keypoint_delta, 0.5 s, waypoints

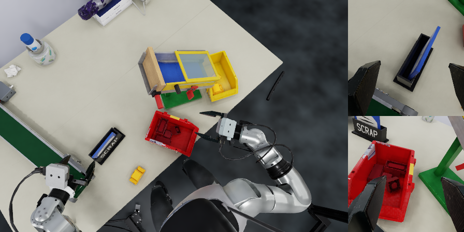R 87 683 161, -93 23 28, 24 -20 95, 61. L -281 657 39, 18 53 83, 98 -2 -19, 75. Camera 823, 0 96 26, 100 0 0

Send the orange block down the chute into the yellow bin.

R451496492515515434470508446 L500501500504499499496499501
